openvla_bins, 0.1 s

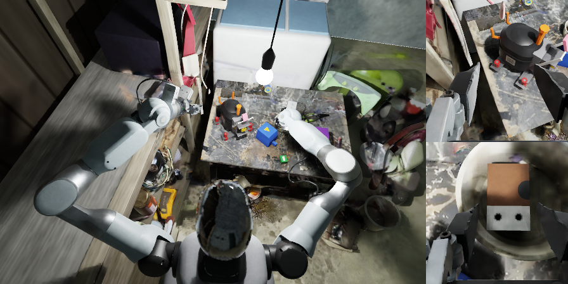R 398 -107 1399, 16 0 99, 96 24 -16, 54. L -73 -164 1042, 38 -24 89, 87 42 -26, 50. Camera 1188, -1 -52 -85

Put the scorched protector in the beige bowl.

128 126 126 129 128 128 149 128 128 128 128 128 128 137
